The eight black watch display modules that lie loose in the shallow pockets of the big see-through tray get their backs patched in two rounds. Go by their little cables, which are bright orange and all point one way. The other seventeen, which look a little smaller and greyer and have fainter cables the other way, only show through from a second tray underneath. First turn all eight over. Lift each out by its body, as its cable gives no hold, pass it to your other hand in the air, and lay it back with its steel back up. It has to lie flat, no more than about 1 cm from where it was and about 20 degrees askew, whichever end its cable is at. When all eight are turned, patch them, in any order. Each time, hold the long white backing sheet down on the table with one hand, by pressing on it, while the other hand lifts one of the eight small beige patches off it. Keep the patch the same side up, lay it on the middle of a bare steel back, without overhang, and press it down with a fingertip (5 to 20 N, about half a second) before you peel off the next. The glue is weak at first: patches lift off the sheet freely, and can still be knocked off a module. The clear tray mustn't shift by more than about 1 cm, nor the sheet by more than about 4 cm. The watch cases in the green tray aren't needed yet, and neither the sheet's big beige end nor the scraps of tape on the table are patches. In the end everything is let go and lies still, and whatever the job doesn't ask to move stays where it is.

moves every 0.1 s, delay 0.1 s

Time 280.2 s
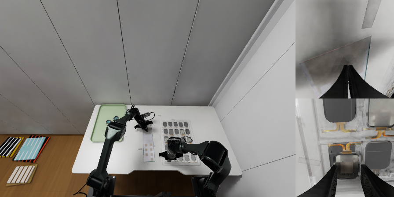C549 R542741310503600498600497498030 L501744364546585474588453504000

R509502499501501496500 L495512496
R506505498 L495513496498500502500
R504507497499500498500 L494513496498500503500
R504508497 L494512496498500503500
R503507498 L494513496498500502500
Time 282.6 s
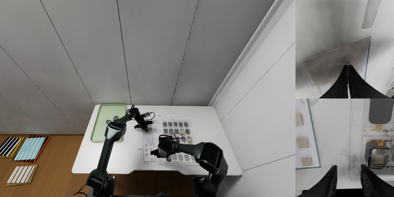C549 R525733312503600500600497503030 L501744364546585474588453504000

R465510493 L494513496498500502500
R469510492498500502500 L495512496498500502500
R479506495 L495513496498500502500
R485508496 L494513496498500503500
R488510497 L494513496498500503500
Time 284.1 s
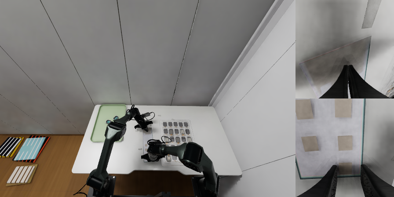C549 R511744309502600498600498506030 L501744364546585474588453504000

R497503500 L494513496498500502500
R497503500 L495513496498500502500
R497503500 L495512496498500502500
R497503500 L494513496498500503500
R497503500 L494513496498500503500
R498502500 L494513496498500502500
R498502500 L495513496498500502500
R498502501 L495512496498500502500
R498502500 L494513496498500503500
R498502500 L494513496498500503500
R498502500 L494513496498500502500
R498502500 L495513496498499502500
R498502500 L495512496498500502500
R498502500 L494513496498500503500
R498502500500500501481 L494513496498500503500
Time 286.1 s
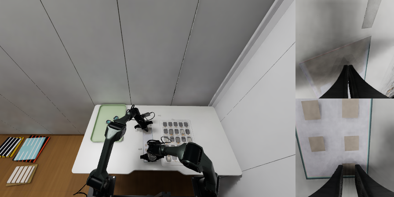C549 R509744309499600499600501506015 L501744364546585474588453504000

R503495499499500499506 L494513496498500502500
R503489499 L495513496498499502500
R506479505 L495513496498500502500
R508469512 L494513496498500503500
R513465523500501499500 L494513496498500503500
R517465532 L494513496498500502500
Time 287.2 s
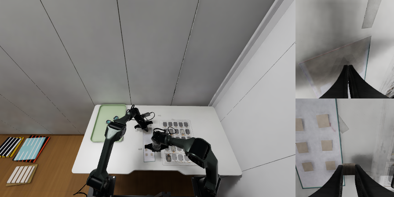C549 R517735323500600498600500501015 L501744364546585474588453504000

R530483534501500500500 L495512496
R532484534501500499500 L495512496498500502500
R534487533 L494513496498500503500
R533490529501500499500 L494513496498500503500
R531493525 L494513496498500502500
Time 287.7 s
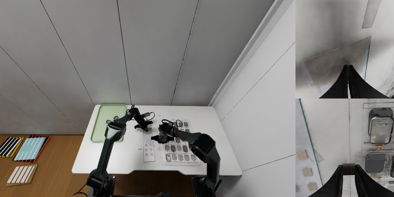C549 R529733337499600498600501498015 L501744364546585474588453504000

R526494520 L495513496498500502500
R519499515 L495513496498500502500
R513502510 L494513496498500503500
R510504507 L494513496498500503500
R508503506 L494513496498500502500
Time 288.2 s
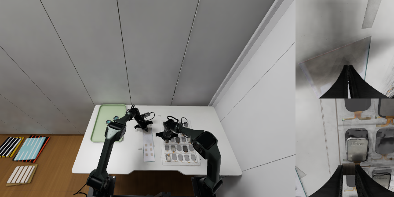C549 R537735343500600497600500498015 L501744364546585474588453504000

R509502505 L495513496498500502500
R509502504501500499500 L495513496498500502500
R508502504 L494513496498500503500
R508502504 L494513496498500503500
R508500503 L494513496498500502500
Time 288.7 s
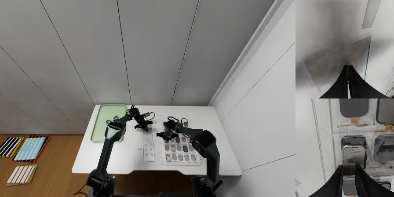C549 R538738344500600498600500497015 L501744364546585474588453504000

R507497502 L495513496498500502500
R505495502 L495513496498500502500
R504494502 L494513496498500503500
R504494502 L494513496498500503500
R504494501 L494513496498500502500
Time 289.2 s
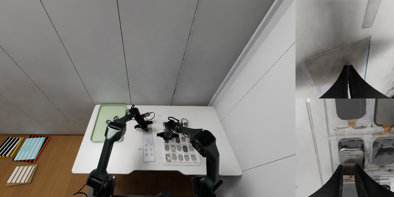C549 R539739345500600498600500497015 L501744364546585474588453504000

R502494501 L495513496498500502500
R501495501 L495513496498500502500
R501497500 L494513496498500503500
R501498499 L494513496498500503500
L494513496498500502500
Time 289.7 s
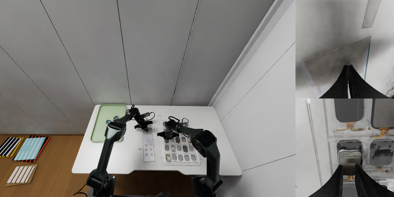C549 R540738345500600499600500498015 L501744364546585474588453504000

L495513496498500502500
L495513496498500502500
L494513496498500503500
R500503500 L494513496498500503500
R501506499 L494513496498500502500
R502508499500499500500 L495513496498499502500
R501510499 L495513496498500502500
R500512501 L494513496498500503500
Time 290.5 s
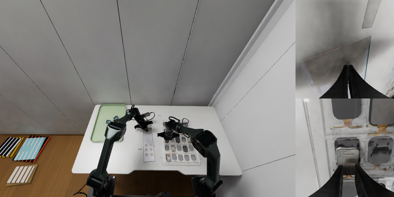C549 R540739344500600498600499498015 L501744364546585474588453504000

R499510501 L494513496498500503500
R500509501 L494513496498500502500
R500506501 L495513496498500502500
R499506501 L495513496498500502500
R499506501 L494513496498500503500
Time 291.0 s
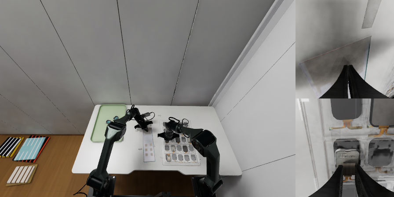C549 R541740344500600498600500499015 L501744364546585474588453504000

R499506501 L494513496498500503500
R499504501 L494513496498500503500
R500502500 L495513496498500502500
L495512496498499502500
L495512496498500502500
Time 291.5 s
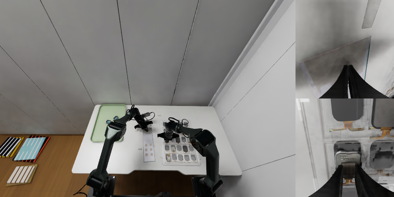C549 R540741345500600498600500499015 L501744364546585474588453504000

L494513496498500503500
L494513496498500503500
L494513496498500502500
L495512496498500502500
R500500500500500500516 L495513496498500502500
R500500500500500500516 L494513496498500503500
R500500500500500500509 L494513496498500503500
L494513496498500502500
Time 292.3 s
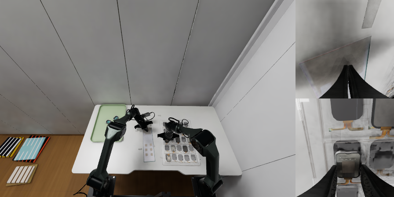C549 R540741345500600498600500499030 L501744364546585474588453504000

L495513496498500502500
L495513496498500502500
R501496500 L494513496498500503500
R502492500 L494513496498500503500
R510494500500500496500 L494513496498500502500
R517495500500500492500 L495513496498500502500
R515499500500501493500 L495513496498500502500
R510502499499502496500 L494513496498500503500
R506508496498502498500 L494513496498500503500
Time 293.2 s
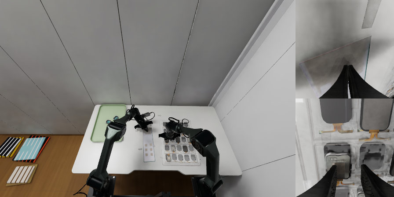C549 R544741345506600500600494501030 L501744364546585474588453504000

R505513493497502498500 L494513496498500502500
R505515492497501497500 L495513496498500502500
R505517491496501497500 L495513496498500502500
R505516492496501497500 L494513496498500503500
R505515492496501498500 L494513496498500503500
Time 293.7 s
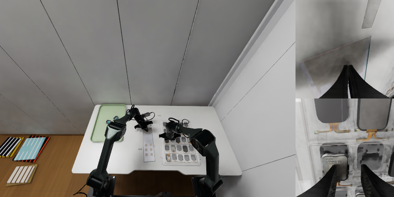C549 R545742345507600499600493500030 L501744364546585474588453504000

R505515492496501498500 L494513496498500502500
R505515492496501497500 L495513496498499502500
R505515492496501497500 L495513496498500502500
R505515492496501498500 L494513496498500503500
R503507495498501498500 L494513496498500503500
R501498498499501499500 L494513496498500502500
R501490498 L495513496498500502500
R501482498 L495512496498500502500
R489473495500500500500 L494513496498500503500
R475466494 L494513496498500503500
R463472490501499502500 L494513496498500502500
R457480485500499503500 L495513496498500502500
R456486481499499503500 L495513496498500502500
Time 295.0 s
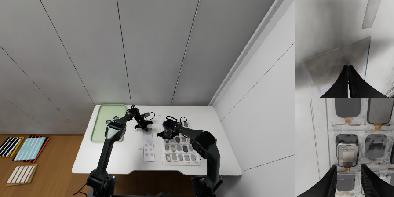C549 R538734344507600500600493503030 L501744364546585474588453504000

R470490486 L494512496498500503500
R471494484499500502500 L494513496498500503500
R468498480499500501500 L494513496498500502500
R463499477498500501500 L495512496498499502500
R470499481 L495513496498500502500
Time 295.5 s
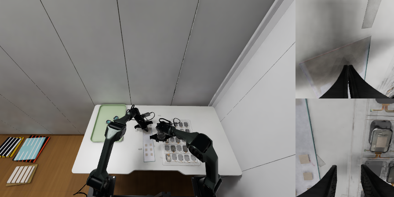C549 R525732338504600501600496506030 L501744364546585474588453504000

R471500480498500502500 L494513496498500503500
R469502477498499502500 L494513496498500503500
R465503473 L494513496498500502500
R472502479 L495512496498500502500
R473505477499500502500 L495512496498500502500
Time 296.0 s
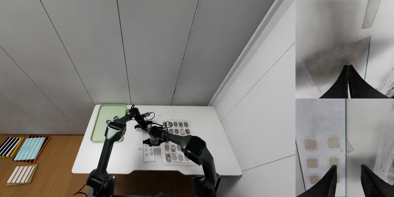C549 R512733330503600500599497510030 L501744364546585474588453504000

R472507474498499502500 L494513496498500503500
R471509474 L494513496498500503500
R476506480 L494513496498500502500
R480508484499501502500 L495513496498500502500
R483510486500501503500 L495513496498500502500
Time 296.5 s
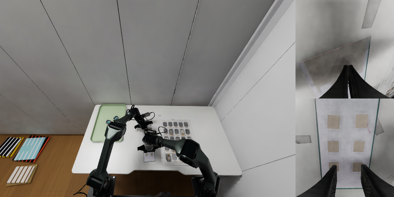C549 R504737321503600498599497513030 L501744364546585474588453504000

R485511488 L494513496498500503500
R487510489 L494513496498500503500
R490509489499501501500 L494513496498500502500
R494509491 L495513496498499502500
R496508494 L495513496498500502500
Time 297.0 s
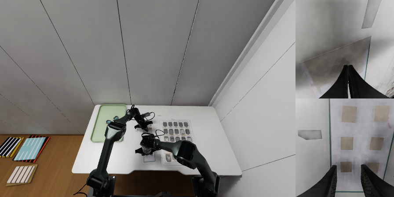C549 R500741318501600499599499513030 L501744364546585474588453504000

R496508496 L494513496498500503500
R497509496 L494513496498500503500
R498509495 L494513496498500503500
R498506495 L495513496498500502500
R498503495 L495512496498499502500
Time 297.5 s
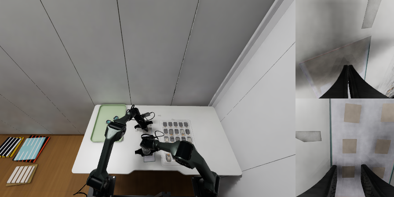C549 R499744318501600499599499513030 L501744364546585474588453504000

R498503495 L495512496498500502500
R498503496 L494513496498500503500
R498503496 L494513496498500503500
R498503495 L494513496498500502500
R498503496 L495513496498499502500
R498503497 L495513496498500502500
R498503497 L494513496498500503500
R498502497 L494513496498500503500
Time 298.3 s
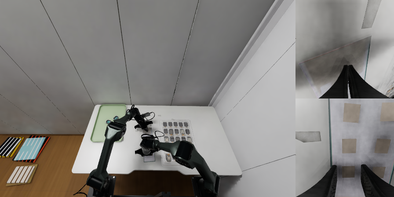C549 R499744318501600499599499512030 L501744364546585474588453504000

R499502497 L494513496498500502500
R499502498 L495513496498499502500
R499502498 L495513496498500502500
R499502497 L494513496498500503500
R499502497 L494513496498500503500
R499502498 L494513496498500503500
R499502498 L495513496498499502500
R499502498 L495512496498499502500
R499502498 L495513496498500502500
R499502498499499500480 L494513496498500503500
R499502498499499500480 L494513496498500503500
R502502498499499499491 L494513496498500502500
R503502499 L495513496498500502500
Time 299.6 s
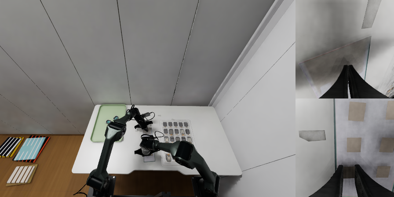C549 R498744317499600499599501511014 L501744364546585474588453504000

R503502499 L495513496498500502500
R503502499 L494513496498500503500
R503495499500499499507 L494513496498500503500
R502489500 L494513496498500503500
R506480503 L495513496498500502500
R511471507500501499500 L495512496498499502500
R522466514 L495512496498500502500
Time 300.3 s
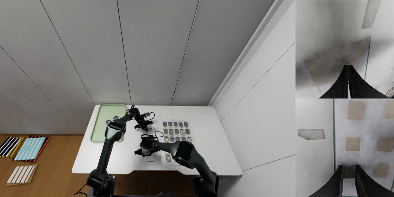C549 R499744317501600498599500512014 L501744364546585474588453504000

R527462521501503501500 L494513496498500503500
R526467523502503502500 L494513496498500503500
R530471523502503502500 L494513496498500502500
R534474522502503502500 L495513496498500502500
R536475522502503502500 L495513496498500502500
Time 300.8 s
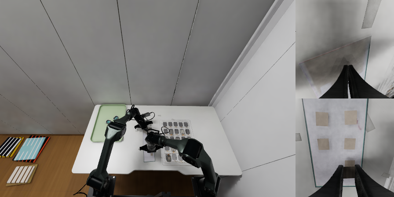C549 R509736321502600496599499510014 L501744364546585474588453504000

R538477522503503502500 L494513496498500503500
R539480520503503502500 L494513496498500503500
R538482519504503502500 L494513496498500502500
R539484518504503502500 L495512496498500502500
R540486517505503503500 L495512496498500502500
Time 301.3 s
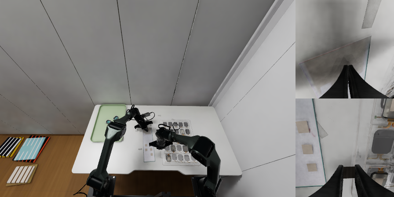C549 R526733326503600494600497506014 L501744364546585474588453504000

R539488517505502503500 L494513496498500503500
R539492514505502502500 L494513496498500503500
R537494512505502502500 L494513496498500503500
R533495510505502502500 L495512496498500502500
R527495510505502502500 L495512496498499502500
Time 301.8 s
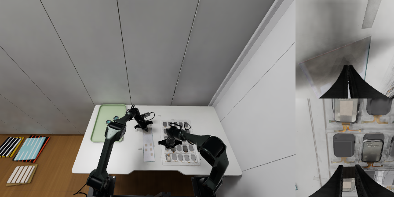C549 R542733327502600493600498501014 L501744364546585474588453504000

R518497510506501502500 L495513496498499502500
R512499510506500502500 L494513496498500503500
R508500510506500502500 L494513496498500503500
R506499510505500501500 L494513496498500503500
R506499510505500501500 L495512496498500502500
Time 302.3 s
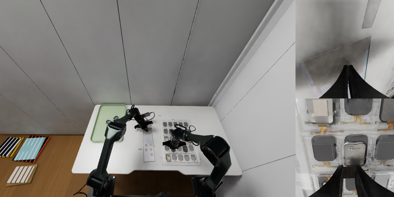C549 R549736327501600494600499500014 L501744364546585474588453504000

R506500509504500501500 L495512496498499502500
R506501509504500501500 L495513496498500502500
R506501509504500501500 L494513496498500503500
R505498509504500501500 L494513496498500503500
R504495509504500501500 L494513496498500502500
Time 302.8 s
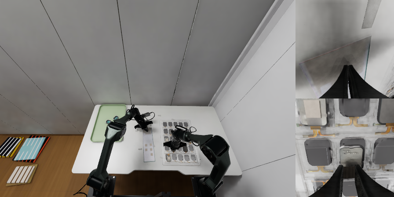C549 R550739327501600495600499500014 L501744364546585474588453504000

R503494509504500501500 L495512496498500502500
R502493509504500501500 L495512496498500502500
R502493509503500501500 L494513496498500503500
R502493509503500500500 L494513496498500503500
R501493508503500500500 L494513496498500503500
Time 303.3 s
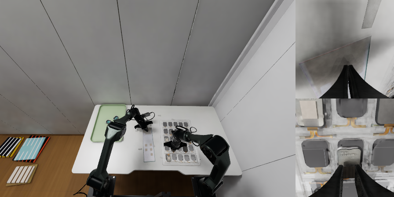C549 R551740327501600495600499500014 L501744364546585474588453504000

R499493507503500501500 L495512496498500502500
R498494505 L495512496498499502500
R499497503 L495513496498500502500
R499499501 L494513496498500503500
L494513496498500503500
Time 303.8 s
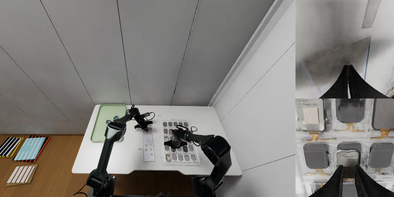C549 R551738329500600498600500500014 L501744364546585474588453504000

L494513496498500503500
L495512496498500502500
R500503501 L495512496498499502500
R500506501 L495513496498499502500
R500508501 L494513496498500503500
R501508499 L494513496498500503500
R501510498 L494513496498500503500
R502512497 L495513496498500502500
R502511496 L495512496498499502500
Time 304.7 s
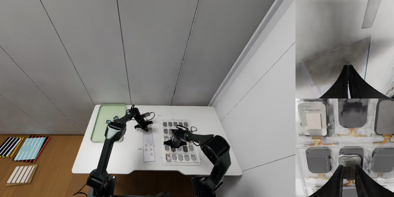C549 R550739330499600500600501500015 L501744364546585474588453504000

R503509496 L495513496498500502500
R503507495 L494513496498500503500
R504506495 L494513496498500503500
R504506494 L494513496498500503500
R504506494 L495512496498500502500
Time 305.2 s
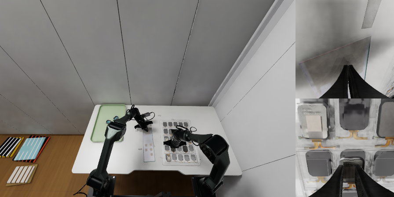C549 R550741330499600500600501500015 L501744364546585474588453504000

R503505496 L495512496498499502500
R501503498 L495513496498500502500
L494513496498500503500
L494513496498500503500
L494513496498500503500
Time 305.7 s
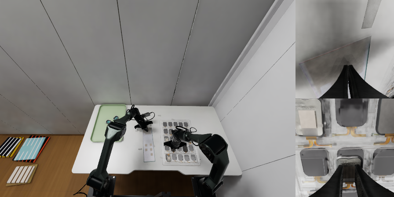C549 R551742329500600498600500500015 L501744364546585474588453504000

L495512496498500502500
L495512496498499502500
L495513496498500502500
R500500500500499500516 L494513496498500503500
R500500500500499500516 L494513496498500503500
R500499500500499500509 L494513496498500503500
L494513496498500502500
L495512496498499502500
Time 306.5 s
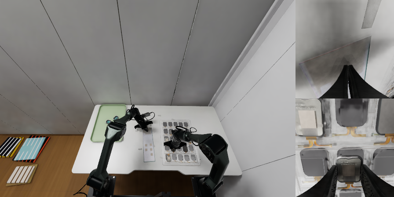C549 R551742329500600498600500500030 L501744364546585474588453504000

L495512496498500502500
R501496500 L494513496498500503500
R502492499500500499500 L494513496498500503500
R510492498500500495500 L494513496498500503500
R517494496500501492500 L495513496498500502500
R515498496500502494500 L495512496498499502500
R509502497499502496500 L495512496498500502500
R504505497 L494513496498500503500
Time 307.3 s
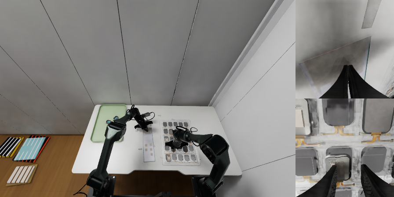C549 R555741329506600499600494501030 L501744364546585474588453504000

R503508496 L494513496498500503500
R502509496498501499500 L494513496498500503500
R502509495 L495513496498500502500
R502509495 L495512496498499502500
R502508496 L494512496498499502500
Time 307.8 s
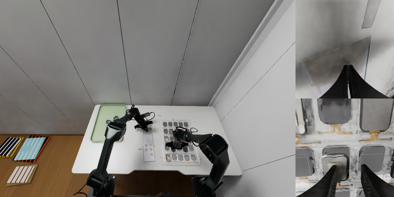C549 R556742328507600498600493500030 L501744364546585474588453504000

R502508496 L494513496498500503500
R502508496 L494513496498500503500
R502508496 L494513496498500503500
R502508496 L495513496498500502500
R501503498 L495512496498500502500
R500498499500501500500 L495512496498500502500
R500490499 L494513496498500503500
R500482499 L494513496498500503500
R490473501 L494513496498500503500
R479467503500500501500 L495512496498500502500
R466472502500499502500 L495512496498499502500
R458480499 L495513496498500502500
R458486497500500502500 L494513496498500503500
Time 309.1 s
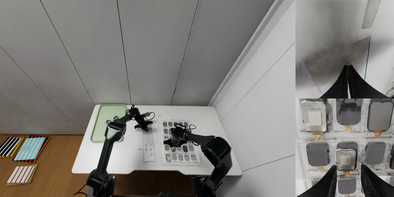C549 R549733330506600499600494503030 L501744364546585474588453504000

R458492493499500502500 L494513496498500503500
R458497490499500502500 L494513496498500503500
R457499489499499502500 L495512496498500502500
R457501487 L495512496498499502500
R457504485498500502500 L495513496498500502500
